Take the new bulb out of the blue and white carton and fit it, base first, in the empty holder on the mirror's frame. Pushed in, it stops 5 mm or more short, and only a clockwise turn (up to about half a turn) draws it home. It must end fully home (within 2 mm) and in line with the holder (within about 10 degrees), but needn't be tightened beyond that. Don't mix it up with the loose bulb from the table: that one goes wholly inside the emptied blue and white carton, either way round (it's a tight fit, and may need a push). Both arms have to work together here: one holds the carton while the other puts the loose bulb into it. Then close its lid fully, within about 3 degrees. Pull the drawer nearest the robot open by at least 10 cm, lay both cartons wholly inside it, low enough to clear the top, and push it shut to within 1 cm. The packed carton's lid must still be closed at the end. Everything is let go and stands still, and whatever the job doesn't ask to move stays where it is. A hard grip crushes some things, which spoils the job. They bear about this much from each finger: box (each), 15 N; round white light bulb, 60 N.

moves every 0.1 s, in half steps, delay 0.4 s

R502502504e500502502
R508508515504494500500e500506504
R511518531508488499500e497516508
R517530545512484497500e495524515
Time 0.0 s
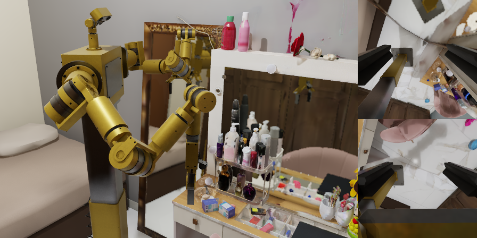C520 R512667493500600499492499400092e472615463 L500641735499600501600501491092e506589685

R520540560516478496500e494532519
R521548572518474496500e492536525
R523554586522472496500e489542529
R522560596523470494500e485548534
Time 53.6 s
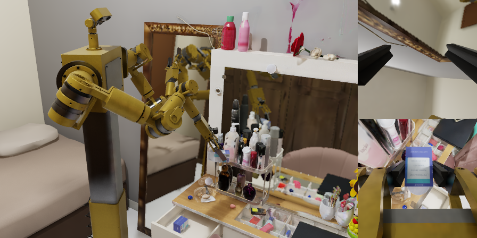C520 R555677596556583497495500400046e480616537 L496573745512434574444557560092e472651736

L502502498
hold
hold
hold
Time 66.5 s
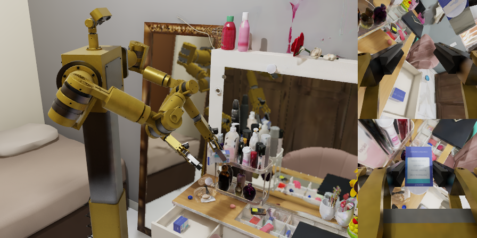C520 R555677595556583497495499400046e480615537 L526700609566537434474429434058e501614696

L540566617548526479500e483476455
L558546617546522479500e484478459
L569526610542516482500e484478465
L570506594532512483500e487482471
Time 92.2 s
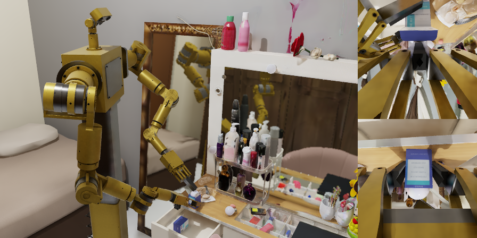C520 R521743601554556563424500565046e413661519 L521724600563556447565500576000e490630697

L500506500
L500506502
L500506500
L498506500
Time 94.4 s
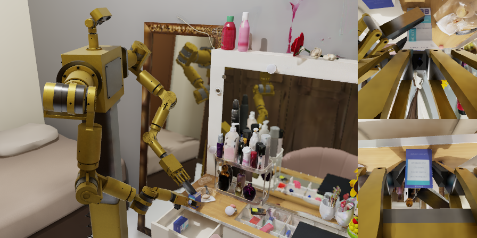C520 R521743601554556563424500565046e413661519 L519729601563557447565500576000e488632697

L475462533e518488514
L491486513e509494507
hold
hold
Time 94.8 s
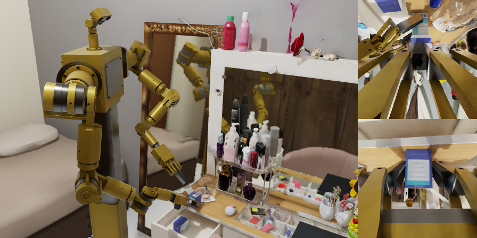C520 R521743601554556563424500565046e413661519 L508717610563557447565501576000e491630699

hold
hold
L496524504e493506495
L489578511e472522483
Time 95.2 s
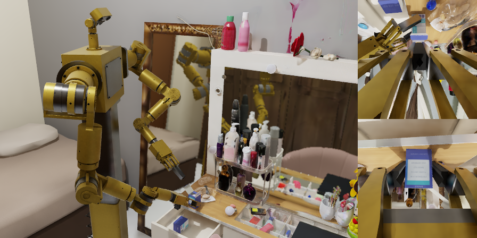C520 R521743601554556563424500565046e413661519 L506714612562557447565501576000e492629700

L483610514e455534474
L481588508e460530480
L486538501e481514492
L494508499
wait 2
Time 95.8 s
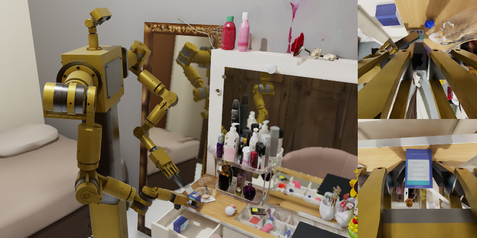C520 R521743601554556563424500565046e413661519 L505729615563557447564500577000e488633698

hold
L507498493
L517496484
L524494481
L524494480
L522494482
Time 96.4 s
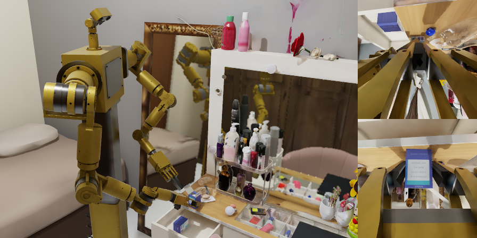C520 R521743601554556563424500565046e413661519 L504732615563557447565500576000e486634697

L519488484
L519484486
L520480484
L515484486
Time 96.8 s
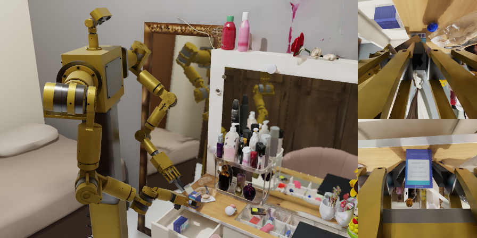C520 R521743601554556563424500565046e413661519 L507732611562557447565500576000e487633695

L515486486
L519486484
L520482484
L515486488
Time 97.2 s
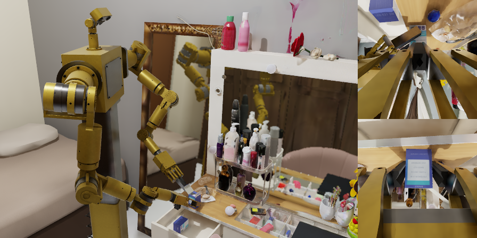C520 R521743601554556563424500565046e413661519 L511729609563557447565500576000e488630694

L517490488
L517492486
L517492486
L515492486
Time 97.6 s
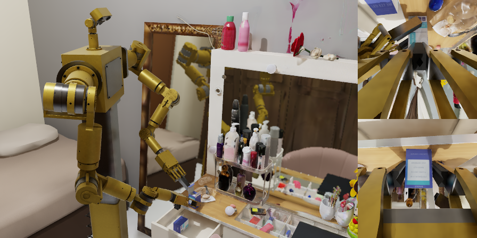C520 R521743601554556563424500565046e413661519 L514726606563557447565500576000e490627693

L513494489
L511498491
L511504491
L509506491
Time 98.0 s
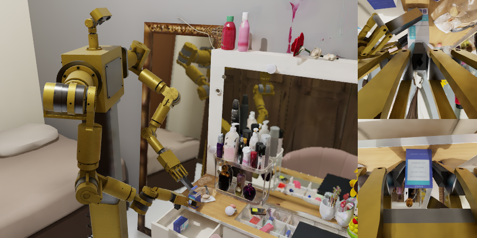C520 R521743601554556563424500565046e413661519 L517725603562557447565500576000e491626692

L509504493
L507504493
L508504495
L506504495
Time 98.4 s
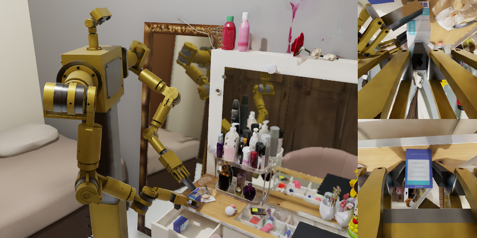C520 R521743601554556563424500565046e413661519 L520725601563557447565500576000e491625691

L504506498
L502506498e497510508
L502506498e497510510
L500506500
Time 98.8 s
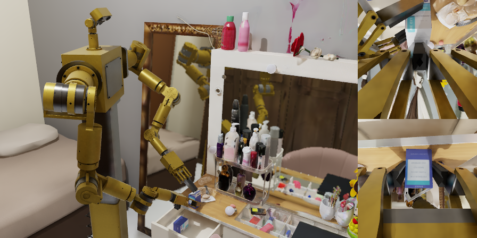C520 R521744601554556563424500565046e413661519 L522725600563557447565500576000e491625691

L500506500
L502506500
L502504500
L502504500
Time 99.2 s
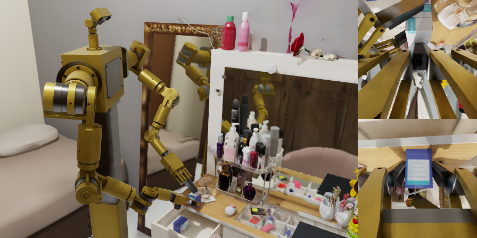C520 R521744601554556563424500565046e413661519 L522727599563557447565500576000e490627692

L500506498
L500504498
L500504498
L502504500
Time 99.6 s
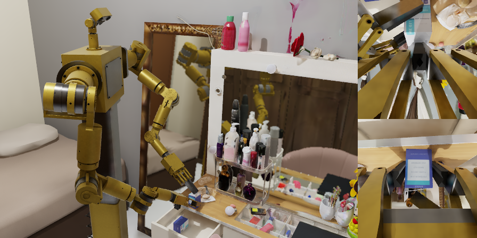C520 R521744601554556563424500565046e413661519 L522728599563557447565500576000e489627692

L502504500
L500506500
L500504498
hold
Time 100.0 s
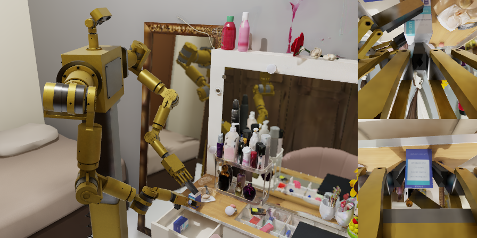C520 R522744601554556563424500565046e413661519 L523728599563557447565500576000e489628691

Le501506510
Le501506510
L498506504
hold
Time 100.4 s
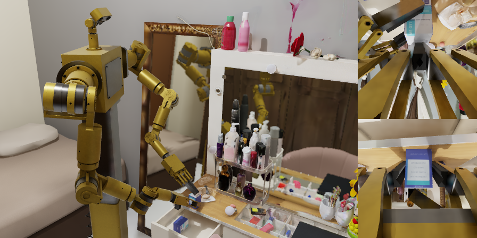C520 R522743601554556563424500565046e413661519 L523728598563556446565500576000e488628691

hold
L492498505e504496502
L477488512e509494505
L460474522e515490509
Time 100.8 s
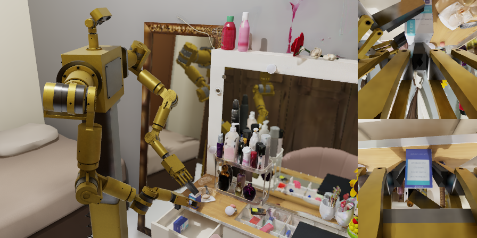C520 R522744601554556563424500565046e413661519 L523728598563556446565500576000e488629692

L447460533e519486510
L442448542e523482512
L442440548e525482514
L449438549e524482516
L458440546e521484514
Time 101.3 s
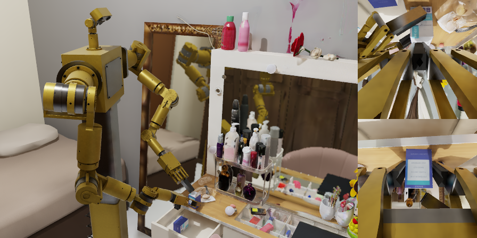C520 R521744601554556563424500565046e413661519 L516725602563557447565500576000e489628693

L470450539e517486510
L484470526e513490507
L495490511e507494505
hold
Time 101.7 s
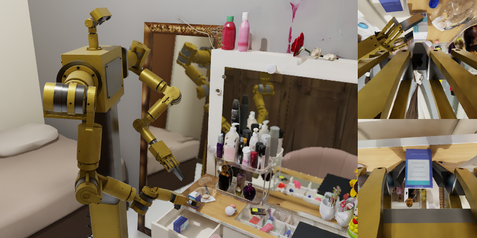C520 R521744601554556563424500565046e413661519 L505713612563557447564501576000e493625695

hold
hold
hold
R502496502498498496500e500500502
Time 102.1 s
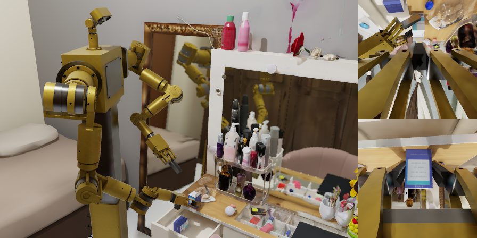C520 R521744601554556563424500565046e413661519 L502707616562557447565501576000e495624696

R505488506491486487500e508500495
R509478509481470476500e521502486
R515468505475456466500e532502479
R516466498468446457500e541500472
R517470488461440452500e547498465
R514476477455436450500e551496463
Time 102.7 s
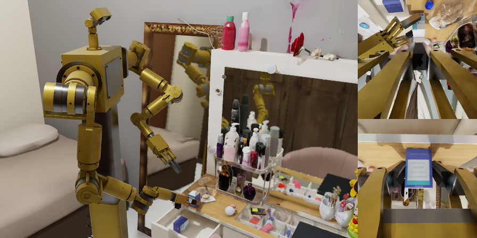C520 R522742602552556564419508558046e414661518 L502707616562557447565501576000e495624696

R514482462453434448500e552494461
R515490446451434451500e554490460
R518498434451436455500e552488461
R521500426454442458500e549486463
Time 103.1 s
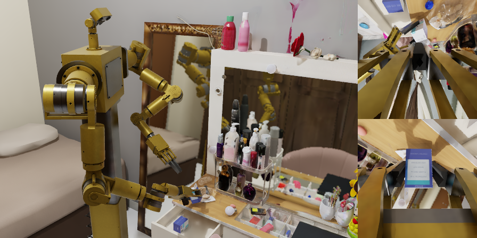C520 R523736602542559569412546514046e422661513 L502707616562557447565501576000e495624696

R522500421458450466500e543486468
R521500428463458474500e536488474
R520498442472470481500e528490479
R513498465485484489500e517494486
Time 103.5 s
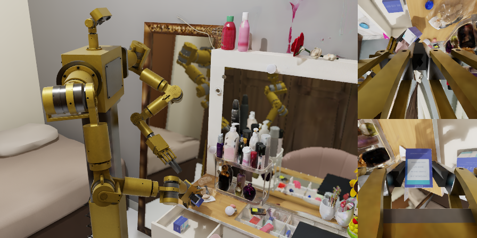C520 R524736591531570564441567455046e432659505 L502707616562557447565501576000e495624696

R507498485494494497500e506498495
R502498496
hold
hold
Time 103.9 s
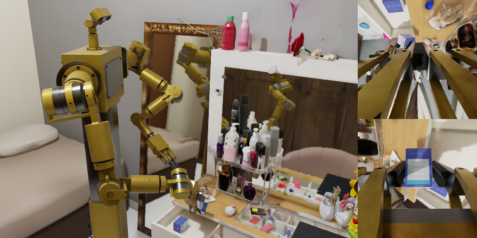C520 R527736579527579554469561427046e439657500 L502707616562557447565501576000e495624696

hold
R502500500500498498500e500500500
R502502500497492494500e500500496
R502504500493484489500e503498492
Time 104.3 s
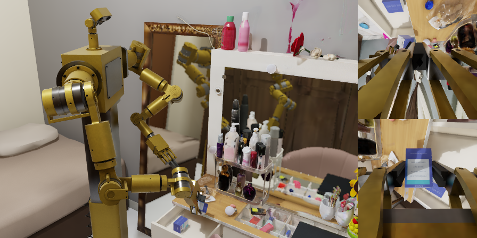C520 R527736577527580553471560425046e439657500 L502707616562557447565501576000e495624696

R504504498490476481500e505496489
R506504497486468477500e507496485
R503508494483464476500e511494485
R505506493483460472500e510492481
R503508492481456470500e510492479
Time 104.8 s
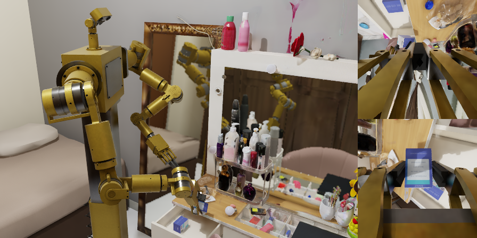C520 R528736577528580553482558421046e440656499 L502707616562557447565501576000e495624696

R505510489479454468500e512490479
R505510489479454468500e512490479
R503510488479454470500e512490479
R503510486479454472500e512490481
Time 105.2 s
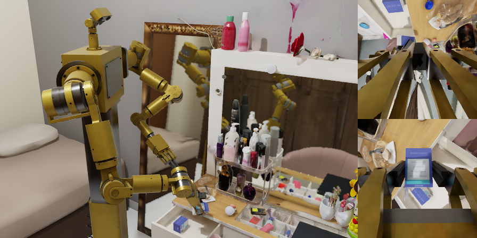C520 R529737577529581551517548414046e442655496 L502707616562557447565501576000e495624696

R505510485479458474500e512490481
R503510486481462476500e510490481
R503510486484466478500e506492483
R501508488486474483500e505494485
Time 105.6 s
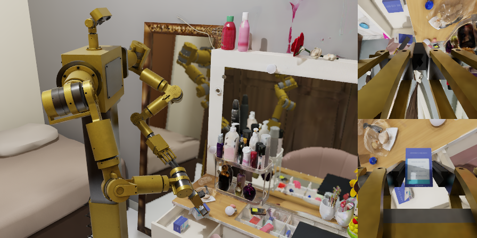C520 R530739575531582549555526421046e444653491 L502707616562557447565501576000e495624696

R501506492491480489500e505494489
R501502494495488492500e503496494
R500502496e500498496
hold
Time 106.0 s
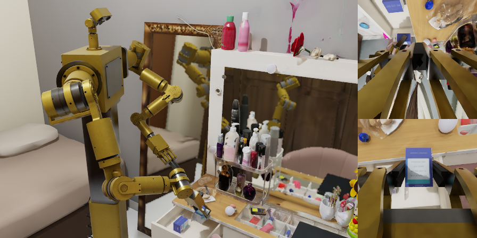C520 R530741572532582547578505437046e445652488 L502707616562557447565501576000e495624696

hold
hold
hold
R502510502e501502508
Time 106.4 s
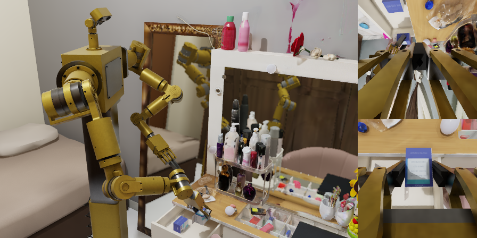C520 R530742571532583546582500443046e446651487 L502707616562557447565501576000e495624696

R507534505e502506522
R509562509502498500500e502510538
R503584508e501512550
R494594499e499510552
R485584495500504504500e499508546
R485556495e499504532
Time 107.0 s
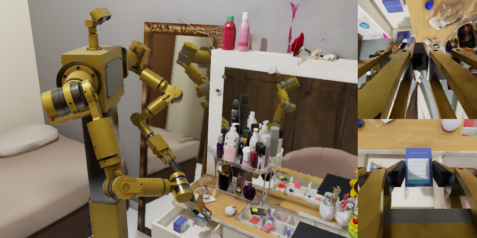C520 R531747571533582546583499444046e446652489 L502707616562557447565501576000e495624696

R492522503e499502514
R498504502
hold
hold
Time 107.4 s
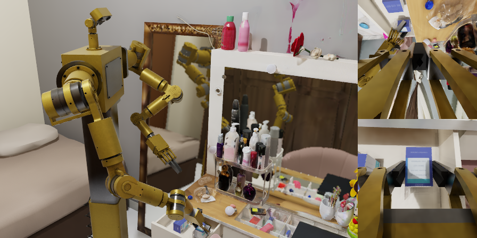C520 R530764570532583546583499444046e446653498 L502707616562557447565501576000e495624696

hold
R500500500498500500515
R500500500498500500515
R500500500500500498511
hold
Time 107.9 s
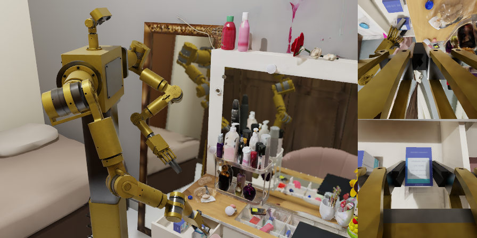C520 R530766570532583546582500443046e446654500 L502707616562557447565501576000e495624696

hold
hold
hold
hold
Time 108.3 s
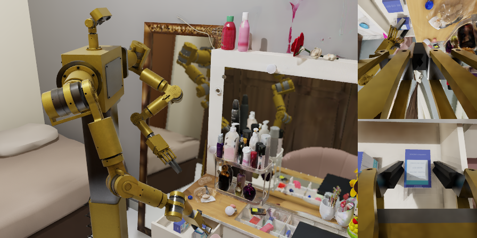C520 R530765570533583546582499443060e446653500 L502707616562557447565501576000e495624696

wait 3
R502490502e502498496
R507462507502500500500e500498482
R509434507502498500500e499496468
R506420501e498494458
R501420494e495492454
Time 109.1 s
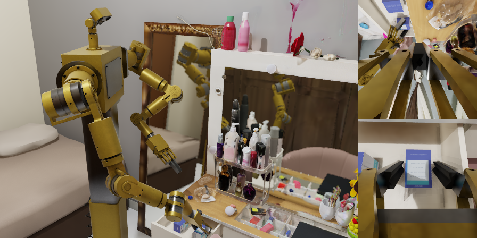C520 R530765571533583546582500442060e446653499 L502707616562557447565501576000e495624696

R497434488496498498500e496492458
R495458486e497494472
R499482492e497498486
R500498496
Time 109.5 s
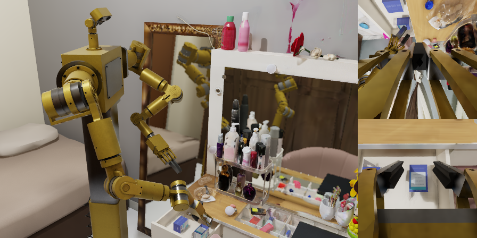C520 R531751573532582547582501442060e445653493 L502707616562557447565501576000e495624696

hold
hold
hold
R494500503500500498500e490504501
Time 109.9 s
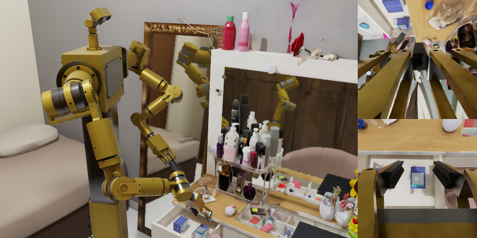C520 R530744571532583546582500443060e445652488 L502707616562557447565501576000e495624696

R480498506501494494500e470514501
R461496508501488490500e442524504
R443498498499486486500e416530504
R434498481494484482500e394530505
R429500457488484481500e380526504
R427502433482486480500e372516503
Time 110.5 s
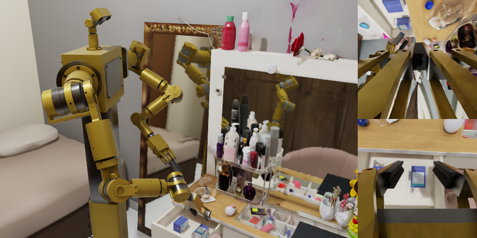C520 R528743571534582547584496446060e440654488 L502707616562557447565501576000e495624696

R427502413478488480500e369506499
R428504401474488484500e377496498
R434504402475490486500e395490498
R448500419479494490500e417488496
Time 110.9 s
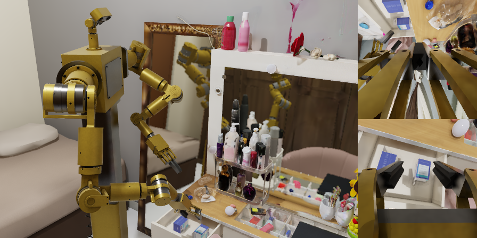C520 R517741565540579546589480458060e419659489 L502707616562557447565501576000e495624696

R463502449485496495500e449490497
R482502480494498499500e480496500
R494502497
hold
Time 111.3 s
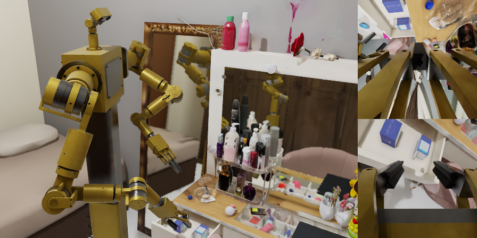C520 R504741546547581536588462471060e398659489 L502707616562557447565501576000e495624696

hold
hold
R500508496502502504500e503502506
R497530488505506510500e506508523
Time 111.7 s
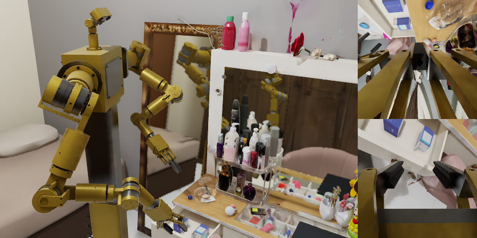C520 R501741542547582532588459474060e392658489 L502707616562557447565501576000e495624696

R490556483512510517500e509512545
R483568492522516522500e512516563
R479568508532522523500e516514575
R475560529538524520500e518512583
R478544544542524516500e520508580
R485526554541524510500e521504572
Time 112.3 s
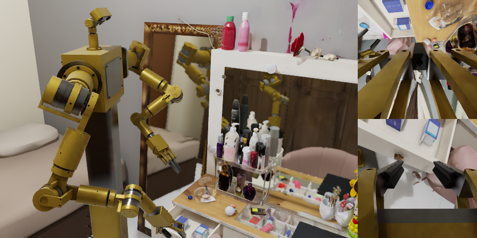C520 R499749539541584535590469469060e394659495 L502707616562557447565501576000e495624696

R493512547533522505500e516502557
R497504532520514502500e510500535
R499502514508506501500e505500514
hold
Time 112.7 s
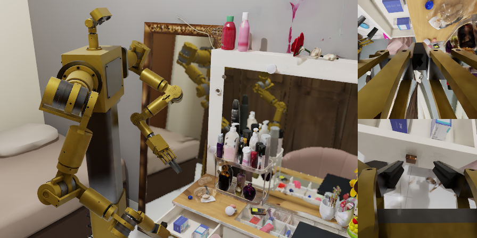C520 R494760545537577551586491451060e397662509 L502707616562557447565501576000e495624696

hold
hold
hold
R507500511e506500503
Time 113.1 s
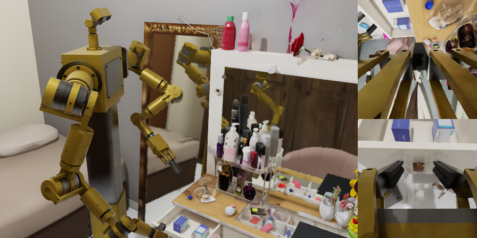C520 R493762550541571557582499443060e399662516 L502707616562557447565501576000e495624696

R519500528e515500513
R521498532e518500516
R514496519e511500509
R505498506
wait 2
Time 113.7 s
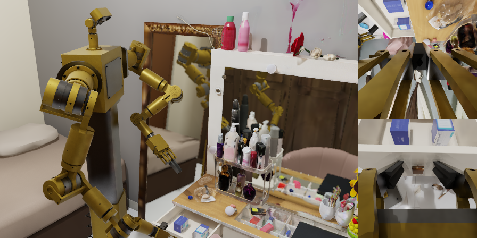C520 R496762553541571557582499443060e400662517 L502707616562557447565501576000e495624696

hold
R514500517502500500500e510502499
R544500558504500502500e534502501
R575498603e559502504
R589494628e575500507
R585492624e579496504
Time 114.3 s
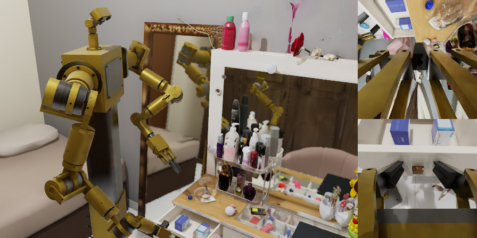C520 R497762555541571557582499443060e402662519 L502707616562557447565501576000e495624696

R568492598498496498500e571494503
R544492558e546494501
R520492524e518498500
R507498505
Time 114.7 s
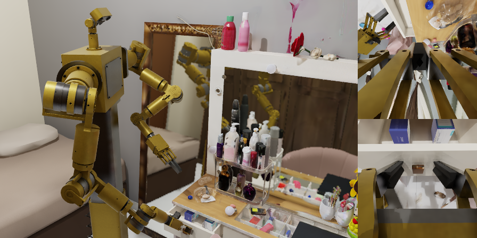C520 R511762575541571558581501442060e412662519 L502707616562557447565501576000e495624696

hold
hold
hold
hold
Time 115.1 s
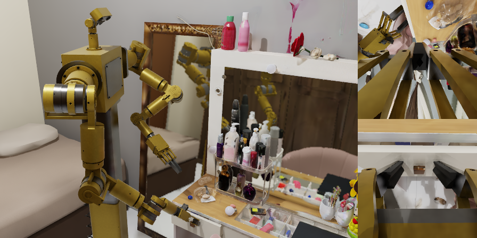C520 R518761585540571558582500443060e421661520 L502707616562557447565501576000e495624696

R507500509e504498504
R519500526e521496508
R523498530e525494508
R514496519e513496505
R505498506
hold
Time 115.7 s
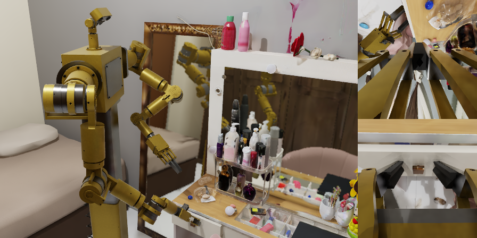C520 R519762586540571558582500443060e423661520 L502707616562557447565501576000e495624696

hold
hold
Re494500501
R498498500498500498500e496502498
